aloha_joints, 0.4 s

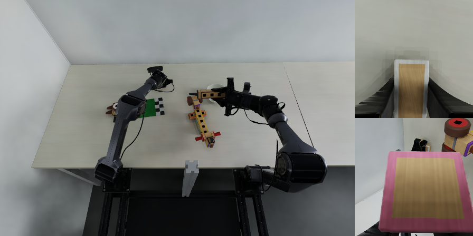R joints 3 74 -43 77 46 14, 322 -138 263, 56 70 -45, -58 -5 -81, 31. L joints -23 145 -116 23 42 -47, 566 146 14, 48 9 -87, 19 -98 0, 31. Camera -170 16 934, 48 1 -88, 2 -100 0
[-0.395, 2.536, -2.025, 0.404, 0.733, -0.821, 0.31, 0.046, 1.293, -0.755, 1.350, 0.803, 0.249, 0.31]

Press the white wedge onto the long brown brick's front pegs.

[-0.403, 2.461, -2.054, 0.335, 0.839, -0.775, 0.00, 0.058, 1.286, -0.753, 1.334, 0.802, 0.222, 0.00]
